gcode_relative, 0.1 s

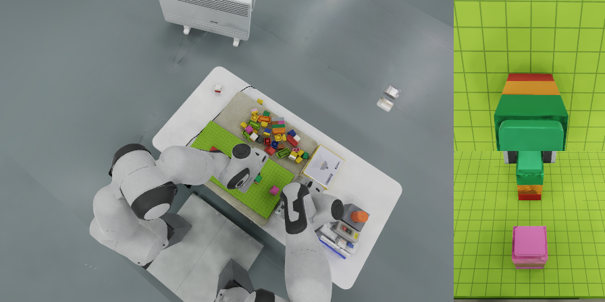R 505 -149 155, -2 41 -91, 100 5 0, 60. L 495 21 111, 3 -33 -94, 100 6 1, 31. Camera 257 8 1267, 21 16 -96, 61 -79 0

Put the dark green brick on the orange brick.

T1 G91 G1 X0.0 Y0.0 Z0.0 A0.0 B0.0 C0.0 S62.1
T2 G91 G1 X2.9 Y-1.6 Z11.6 A0.3 B-0.4 C0.5 S0.0
